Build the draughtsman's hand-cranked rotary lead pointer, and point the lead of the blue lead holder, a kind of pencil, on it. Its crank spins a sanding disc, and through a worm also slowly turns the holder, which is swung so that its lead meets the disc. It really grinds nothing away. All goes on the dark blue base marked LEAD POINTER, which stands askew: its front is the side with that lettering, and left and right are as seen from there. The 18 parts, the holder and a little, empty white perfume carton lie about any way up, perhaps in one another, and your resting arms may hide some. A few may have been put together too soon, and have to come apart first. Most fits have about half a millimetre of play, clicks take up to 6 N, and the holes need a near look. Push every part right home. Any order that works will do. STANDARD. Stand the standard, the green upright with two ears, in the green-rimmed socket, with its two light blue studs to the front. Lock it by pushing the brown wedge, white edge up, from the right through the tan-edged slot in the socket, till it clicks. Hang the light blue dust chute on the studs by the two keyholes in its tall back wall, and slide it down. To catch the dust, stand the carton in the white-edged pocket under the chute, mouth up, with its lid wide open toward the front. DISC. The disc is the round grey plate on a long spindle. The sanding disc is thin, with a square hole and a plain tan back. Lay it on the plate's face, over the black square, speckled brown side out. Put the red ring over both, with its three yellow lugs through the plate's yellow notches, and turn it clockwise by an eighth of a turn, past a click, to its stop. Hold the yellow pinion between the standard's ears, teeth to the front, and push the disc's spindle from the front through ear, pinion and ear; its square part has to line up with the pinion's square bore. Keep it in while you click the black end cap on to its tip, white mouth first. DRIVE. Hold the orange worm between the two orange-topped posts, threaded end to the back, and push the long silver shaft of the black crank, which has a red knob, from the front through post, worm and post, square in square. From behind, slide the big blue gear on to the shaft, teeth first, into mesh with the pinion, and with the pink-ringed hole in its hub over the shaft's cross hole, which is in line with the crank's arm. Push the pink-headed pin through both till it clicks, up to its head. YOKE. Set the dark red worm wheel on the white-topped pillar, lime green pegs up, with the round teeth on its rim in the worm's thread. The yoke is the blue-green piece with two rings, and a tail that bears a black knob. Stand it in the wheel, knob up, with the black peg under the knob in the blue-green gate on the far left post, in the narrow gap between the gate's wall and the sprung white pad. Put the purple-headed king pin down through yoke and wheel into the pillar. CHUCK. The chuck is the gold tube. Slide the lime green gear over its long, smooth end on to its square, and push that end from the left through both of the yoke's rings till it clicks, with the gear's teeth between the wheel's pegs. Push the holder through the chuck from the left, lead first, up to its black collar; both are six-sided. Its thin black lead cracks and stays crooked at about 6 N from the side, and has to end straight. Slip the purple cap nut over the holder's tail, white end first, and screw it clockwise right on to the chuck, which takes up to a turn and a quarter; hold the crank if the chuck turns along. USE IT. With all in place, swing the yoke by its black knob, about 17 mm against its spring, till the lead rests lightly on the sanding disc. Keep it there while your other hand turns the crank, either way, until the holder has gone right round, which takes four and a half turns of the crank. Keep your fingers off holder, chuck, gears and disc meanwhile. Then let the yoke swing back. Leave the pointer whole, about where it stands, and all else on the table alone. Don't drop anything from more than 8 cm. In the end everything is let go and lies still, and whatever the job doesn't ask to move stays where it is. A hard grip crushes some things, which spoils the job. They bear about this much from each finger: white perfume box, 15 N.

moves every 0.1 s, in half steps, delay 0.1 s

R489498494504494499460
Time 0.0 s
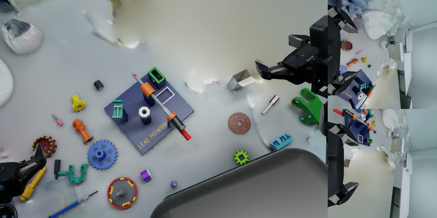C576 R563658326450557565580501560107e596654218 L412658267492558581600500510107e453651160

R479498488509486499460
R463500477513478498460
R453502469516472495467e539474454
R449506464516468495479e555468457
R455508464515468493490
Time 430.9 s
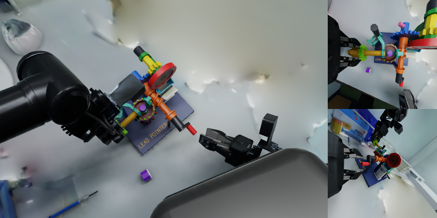C576 R526694276418533546555569548036e634627220 L464684276509600497569492428027e410589239

L505500510
L507500511
L507500511e509488511
L507500511e509486511
L503500510
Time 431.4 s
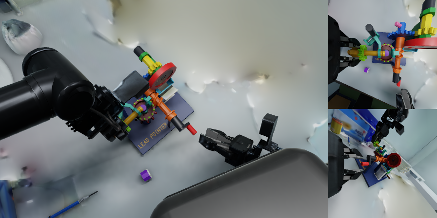C576 R526694276418533546555569548036e634627220 L467684278509600497569492428027e412589241

L505500510
L506500508
L505500510
L505500510
L507500511
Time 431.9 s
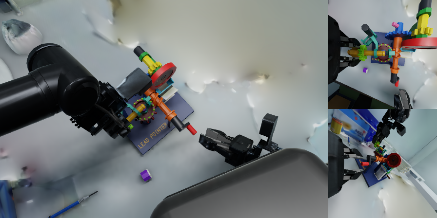C576 R526694276418533546555569548036e634627220 L468684279508600497569492428027e414588243

L507498511
L507498511
L507500511
L507500511
L507500511
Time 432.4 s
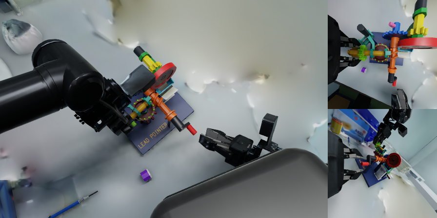C576 R526694276418533546555569548036e634627220 L470684281508600497569492428027e416588245

L507500511
L508500509
L508500509
L508500509
L508498509
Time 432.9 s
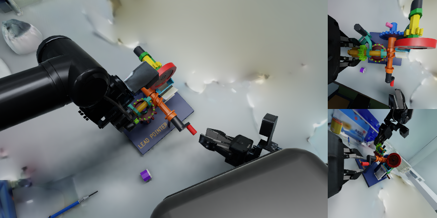C576 R526694276418533546555569548036e634627220 L472684283508600497569492428027e418588247

L507500511
L508498513
L500500500500500500490
hold
hold
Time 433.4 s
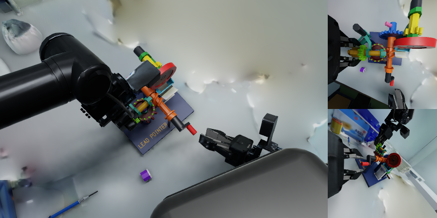C576 R526694276418533546555569548036e634627220 L472684283508600496569492428027e419588248

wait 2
L504498506
L508498509
L509498511503500499490
L509496511
L506496506
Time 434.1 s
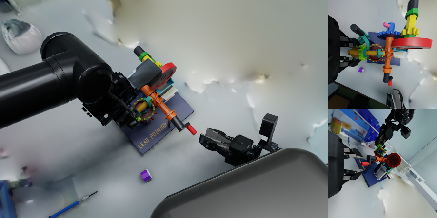C576 R526694276418533546555569548036e634627220 L473683284508600497569492428027e420588248

L507498504
L504498506
L504498506
L504498506
L504496506
L504496506
L505498504
L505498504
L504498506
L502498505
L503498503
L506498508503498499490
L509496511
L510496514503500497490
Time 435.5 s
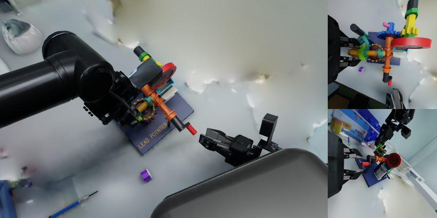C576 R526694276418533546555569548036e634627220 L474683285508600496570492429027e420588249

L510496514
L511496512
L511496512
L509496511
L509498511
L511498512
L511496512
L509496511
L502498505502500501514
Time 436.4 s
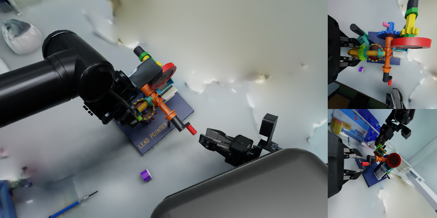C576 R526694276418533546555569548036e634627220 L474683285508600496569491428027e420588249

L497500497499500502511
L496500494497500501508
L494500494
L493484496
L491468497
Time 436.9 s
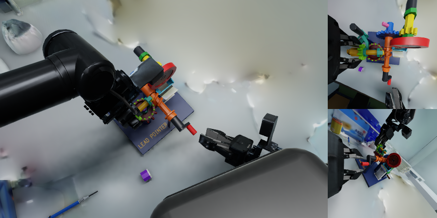C576 R526694276418533546555569548036e634627220 L475682285509600496569491428036e420587249

L489460501
L489460501
L490460499
L490458499e498458495
L492476499e499468497
